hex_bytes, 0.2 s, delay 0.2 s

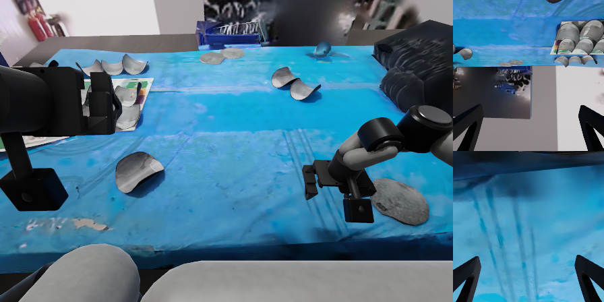R 242 450 291, 0 100 1, -100 0 2, 89. L -194 180 254, -1 63 78, -100 1 -2, 89. Base. Camera 549, 1 72 70, 100 -1 0

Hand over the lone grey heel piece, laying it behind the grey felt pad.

80080080080080080002980080080080080080000187D8197F8
